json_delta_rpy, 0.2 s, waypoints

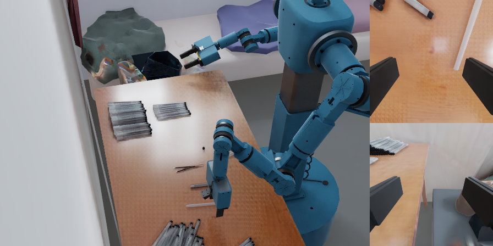R 380 -419 62, 93 1 -37, 1 -100 1, 72. L 472 421 73, 2 0 -100, 0 -100 0, 72. Camera 841 1482 1533, -17 -70 -69, -97 24 0

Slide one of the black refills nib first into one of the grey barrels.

{"right": {"position": {"x": 1.0, "y": 7.3, "z": 1.0}}, "left": {"position": {"x": -0.2, "y": -6.9, "z": 1.6}}}
